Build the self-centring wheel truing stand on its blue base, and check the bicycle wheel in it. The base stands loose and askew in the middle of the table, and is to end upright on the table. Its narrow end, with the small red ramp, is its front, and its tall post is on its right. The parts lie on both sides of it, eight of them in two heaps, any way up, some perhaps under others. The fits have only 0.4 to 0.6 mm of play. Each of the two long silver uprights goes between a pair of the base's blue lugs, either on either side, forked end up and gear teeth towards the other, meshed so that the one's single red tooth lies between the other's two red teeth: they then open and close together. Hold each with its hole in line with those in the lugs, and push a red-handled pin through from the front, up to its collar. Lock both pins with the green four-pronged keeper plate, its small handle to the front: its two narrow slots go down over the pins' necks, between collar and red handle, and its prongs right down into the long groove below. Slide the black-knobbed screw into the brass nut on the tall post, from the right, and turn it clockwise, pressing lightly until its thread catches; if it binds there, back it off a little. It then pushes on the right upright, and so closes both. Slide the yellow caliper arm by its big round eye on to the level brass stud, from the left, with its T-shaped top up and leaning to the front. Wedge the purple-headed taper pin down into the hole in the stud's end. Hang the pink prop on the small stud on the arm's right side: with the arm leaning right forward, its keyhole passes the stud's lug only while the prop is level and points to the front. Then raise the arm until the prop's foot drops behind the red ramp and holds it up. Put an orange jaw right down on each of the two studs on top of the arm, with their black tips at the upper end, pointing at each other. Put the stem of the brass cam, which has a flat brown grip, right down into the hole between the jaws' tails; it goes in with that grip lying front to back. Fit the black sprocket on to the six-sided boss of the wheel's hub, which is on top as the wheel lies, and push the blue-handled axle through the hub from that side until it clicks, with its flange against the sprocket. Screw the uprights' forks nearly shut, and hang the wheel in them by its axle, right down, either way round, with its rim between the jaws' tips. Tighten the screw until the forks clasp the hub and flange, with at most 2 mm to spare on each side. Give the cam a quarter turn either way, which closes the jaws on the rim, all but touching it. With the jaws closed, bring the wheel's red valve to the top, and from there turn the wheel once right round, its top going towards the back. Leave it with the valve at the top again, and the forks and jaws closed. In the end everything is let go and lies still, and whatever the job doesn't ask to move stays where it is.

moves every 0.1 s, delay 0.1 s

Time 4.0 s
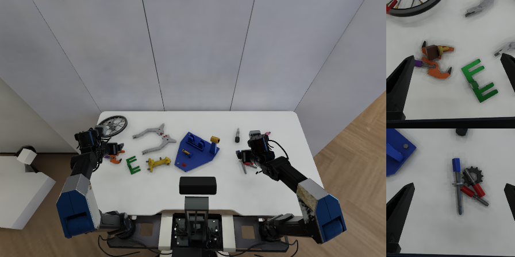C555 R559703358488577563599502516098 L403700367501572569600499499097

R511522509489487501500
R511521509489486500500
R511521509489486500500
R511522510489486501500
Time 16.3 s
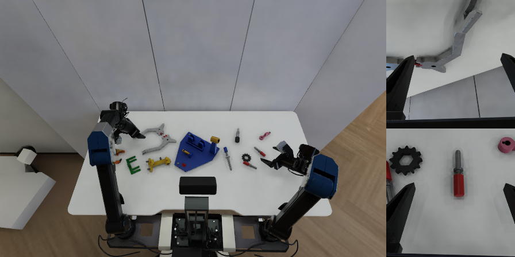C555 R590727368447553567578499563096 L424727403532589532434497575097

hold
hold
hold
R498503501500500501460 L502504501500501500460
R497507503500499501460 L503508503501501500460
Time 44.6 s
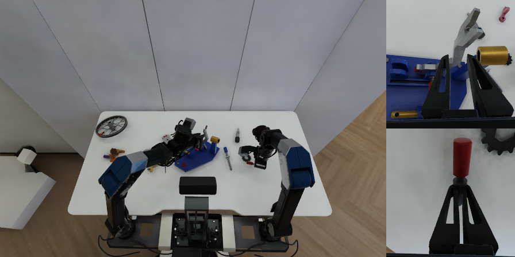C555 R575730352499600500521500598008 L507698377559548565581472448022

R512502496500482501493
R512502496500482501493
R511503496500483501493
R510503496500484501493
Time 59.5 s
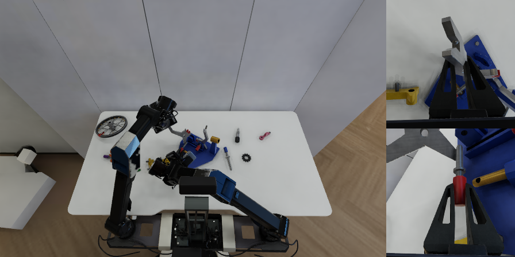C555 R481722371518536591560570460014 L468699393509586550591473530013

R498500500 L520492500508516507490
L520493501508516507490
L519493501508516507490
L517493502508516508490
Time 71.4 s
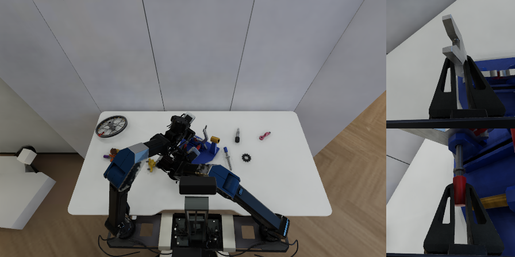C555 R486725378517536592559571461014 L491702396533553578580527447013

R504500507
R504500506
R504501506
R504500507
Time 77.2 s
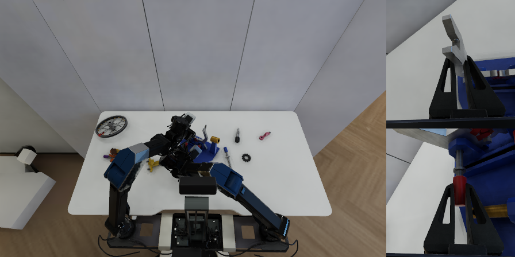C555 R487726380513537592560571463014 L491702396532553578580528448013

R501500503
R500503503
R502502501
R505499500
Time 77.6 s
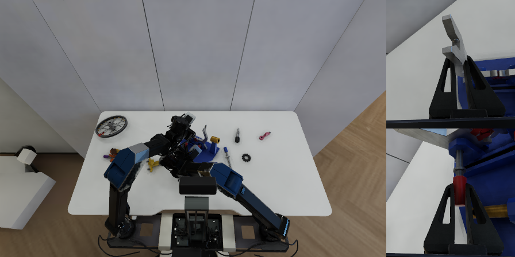C555 R487726380514537592560570462014 L491702396532553578580528448013

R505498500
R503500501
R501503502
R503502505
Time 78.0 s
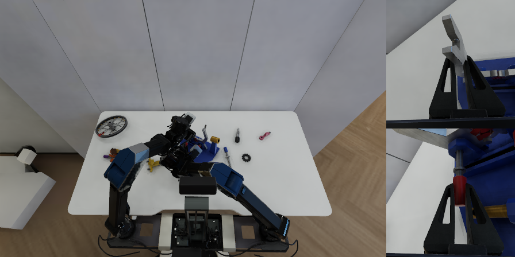C555 R487725380513538592560571463014 L491702395533553578580528448013

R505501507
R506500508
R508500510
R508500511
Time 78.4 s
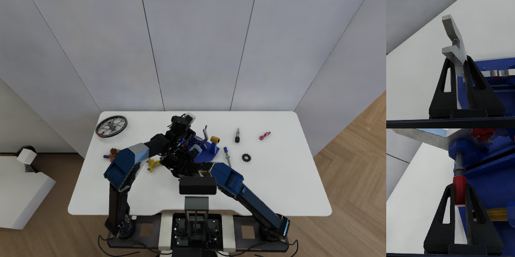C555 R488725383514537592560571462014 L491702395533553578581528448013

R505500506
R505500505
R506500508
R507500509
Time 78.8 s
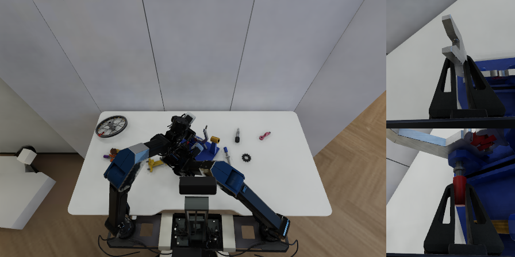C555 R489726383513537592561570463014 L491702395533553578581528448013

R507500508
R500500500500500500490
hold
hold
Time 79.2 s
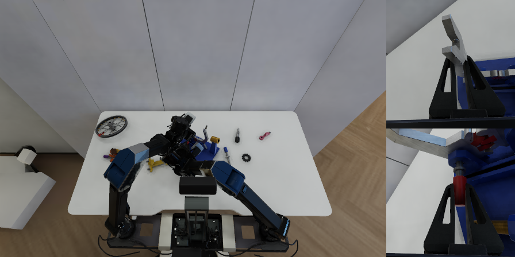C555 R489725383513537592561570463014 L491702395533553578581528448013

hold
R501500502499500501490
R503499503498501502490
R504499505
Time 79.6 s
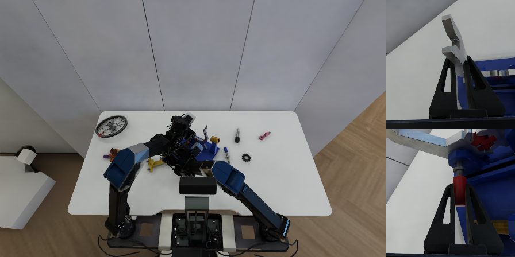C555 R489725384513538592560571462014 L491702395533553578581528448013

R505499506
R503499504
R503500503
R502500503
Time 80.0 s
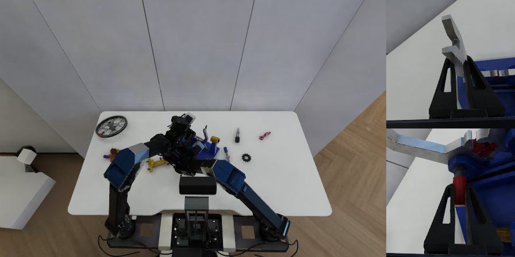C555 R490725385513539591560570461014 L491702395533553578581528448013

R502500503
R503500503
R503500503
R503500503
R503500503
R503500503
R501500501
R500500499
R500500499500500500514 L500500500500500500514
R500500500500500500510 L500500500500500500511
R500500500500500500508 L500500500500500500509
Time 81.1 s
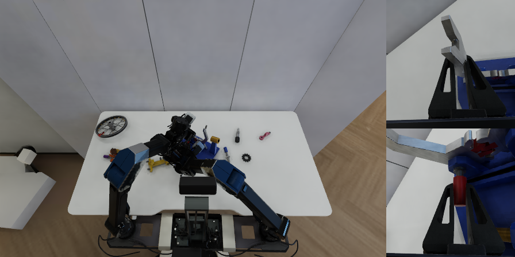C555 R490725385513539591559571462023 L491702395533553578581528448022

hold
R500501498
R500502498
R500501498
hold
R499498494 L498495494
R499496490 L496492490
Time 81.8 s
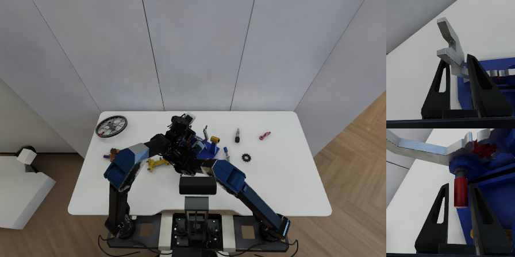C555 R490725385513539591559571461023 L491702395533553578580528448022

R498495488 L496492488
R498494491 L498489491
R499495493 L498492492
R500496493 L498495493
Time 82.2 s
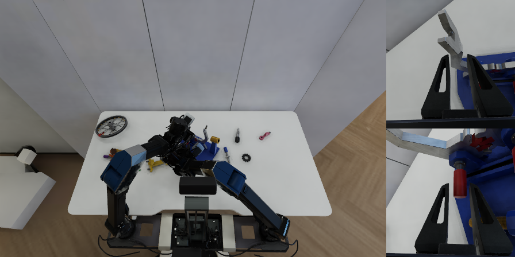C555 R489724382513539591559571461023 L490700392532554578580528447022

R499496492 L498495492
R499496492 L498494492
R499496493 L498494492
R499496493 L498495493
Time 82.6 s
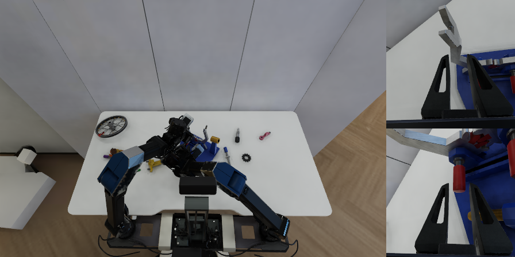C555 R489723379513539591559571461023 L489698390532554578580528447022

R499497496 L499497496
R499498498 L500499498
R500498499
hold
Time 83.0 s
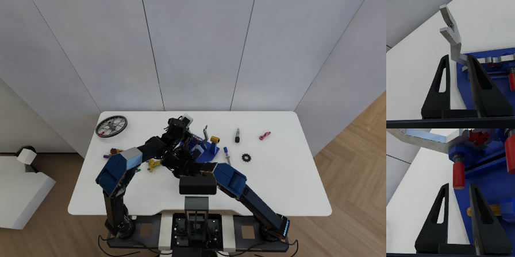C555 R489723378513539591559571461023 L488698389532554578580528447022

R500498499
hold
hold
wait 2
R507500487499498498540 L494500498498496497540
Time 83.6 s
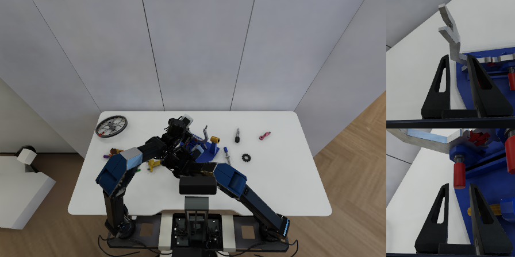C555 R489722378513539591559571461023 L488698389532554578580528447022

R515501474498497495540 L488500496496492493540
R517500468497497495540 L485500496495490493540
R518500468497497495540 L485499496495490493540
R521501468496496493529 L485499496494490493531
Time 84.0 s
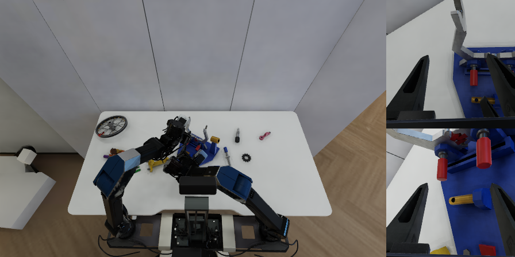C555 R494723368512541590564566461084 L485699387528556578588516456080

R522501469496496493513 L485500496495491494516
R523501471496496493500 L485500497495490493500
R526502472495495493500 L485499497494490492500
R526503474495495493500 L485500496494490494500
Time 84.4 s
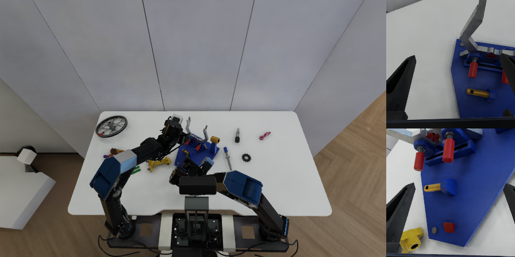C555 R502723358511545589571559461096 L480699385524560576594505466095

R529502479495495492500 L485500496495490493500
R533502483494495490500 L485499496495490492500
R532502487495496491500 L486499497495491493500
R533502494495495491500 L485501497494491493500
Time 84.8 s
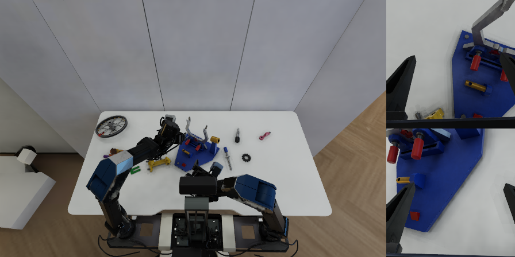C555 R514724349511550586581546463096 L474700382519565574598492481095

R536503501494494490500 L485501496494490492500
R535501505495496492500 L486501497495491493500
R533501512495497493500 L487500496495491493500
R532502518495497492500 L486501496494490493500
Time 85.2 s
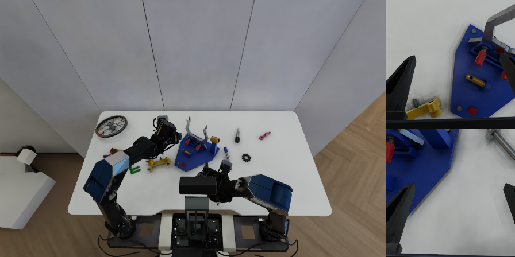C555 R525725349511555583589533467096 L470701380517568571598483493095

R532502521496498493500 L486501496495491493500
R529502524496498494500 L487501497495491493500
R528502527496498494500 L486501496495490492500
R527501529497499495500 L486502496494490493500
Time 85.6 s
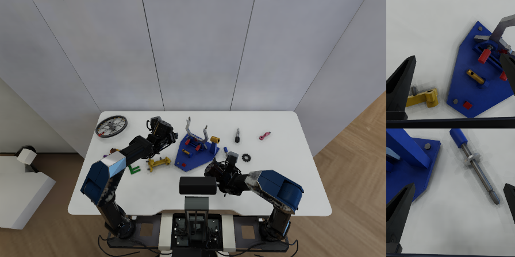C555 R537726358512559580594519471096 L465702378514573567596472510095

R525501530497499495500 L486502496495490493500
R524502532497498495500 L486503496494490493500
R523503532497499495500 L487502496495491493500
R521503534497499496500 L486502496494491493500
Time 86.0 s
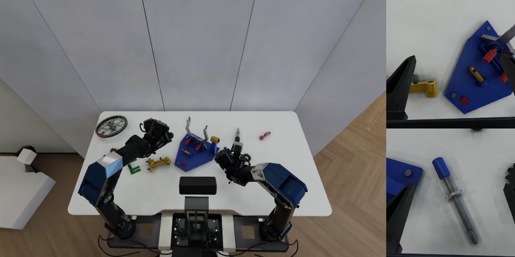C555 R546726369514562577596510474096 L460704376512577563590465526095

R519502536497499496500 L486502496494490492500
R519501535498499496500 L485503496494490492500
R518502535498499496500 L486503496495491492500
R518503536497499496500 L485503496495490493500
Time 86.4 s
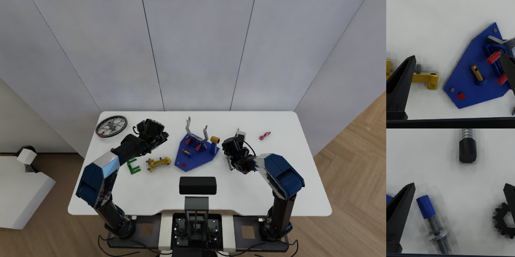C555 R552726382515564576597504478096 L456705374513581558582458540095

R518503535497499496500 L486504495494490493500
R512503521 L484505495493489491500
R505503509 L481506494492487490500
R500502502 L478507493491485490500
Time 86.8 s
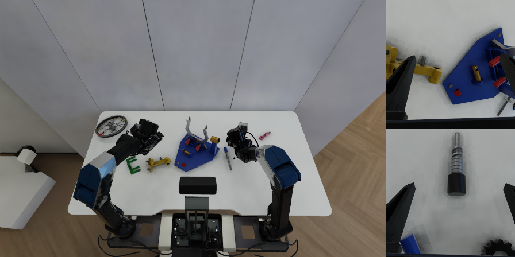C555 R557727390517565574598500478096 L450707371514584552569454556095

R500502501 L479507493492485490500
L479507493492485489500
L480507492491485489500
L479508492491485489500
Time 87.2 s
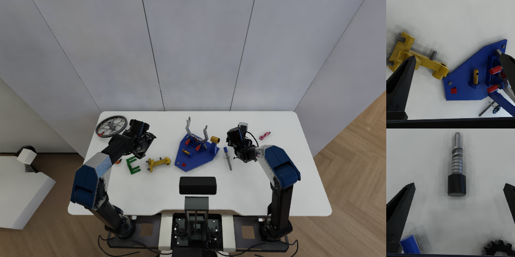C555 R557727391517565574598500478096 L443710368516588544549454574095

L479508493491485489500
L479509493491485489500
L479509493492485490500
L479511492491485490500
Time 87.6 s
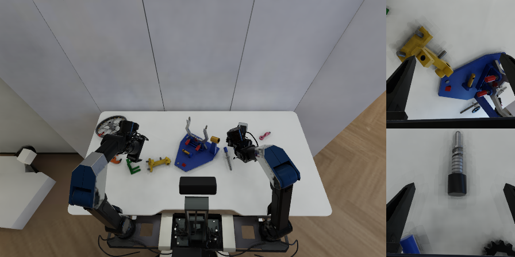C555 R557727391517565574598500478096 L436713365522590537526458587095

L479511492491485489500
L479511493491485489500
L479512493491485489500
L479512493491484489500
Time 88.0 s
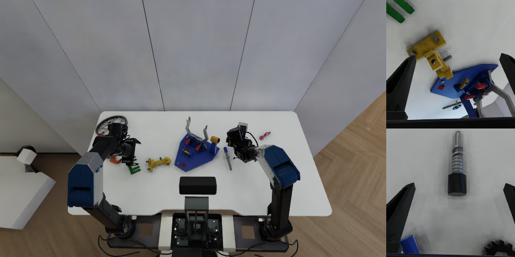C555 R557727391517565574598500479096 L430716362529590532502466594095

L479513492490484489500
L479513492490485489500
L479513493490485489500
L480513493491485490500
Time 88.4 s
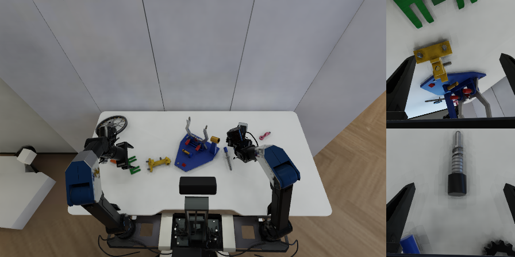C555 R557727391517565574598500479096 L423720359536589527479480596095

L483512494492487491500
L486510495494490492500
L491506498496494496500
L493506498497495497500
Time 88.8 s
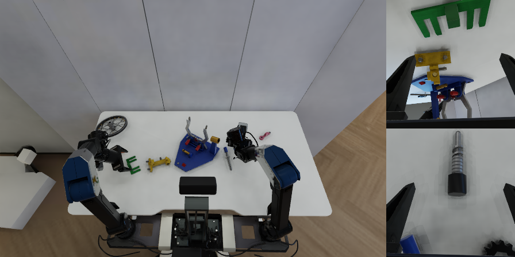C555 R557727391517565574598500479096 L418723357541588525465490593095

L494505498497495496500
L492505498497494495500
L492505498497494496500
L492506497497495496500
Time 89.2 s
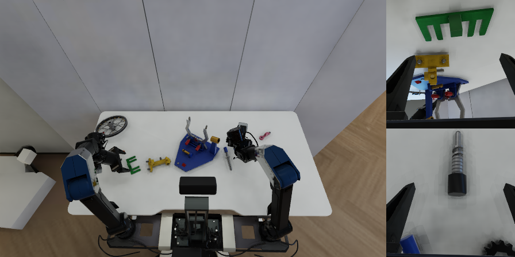C555 R557727391517565574598500479096 L416725356543587524459495591095

L493505497497495496500
L495504499497496497500
L498502500
hold
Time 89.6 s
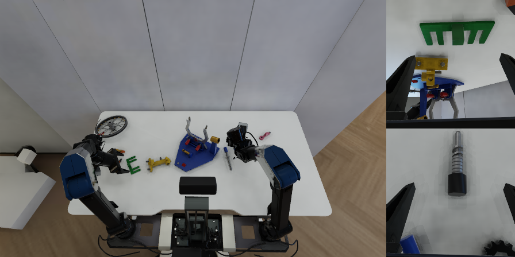C555 R557727391517565574598500479096 L414726355544587523455499589095

hold
hold
hold
hold
hold
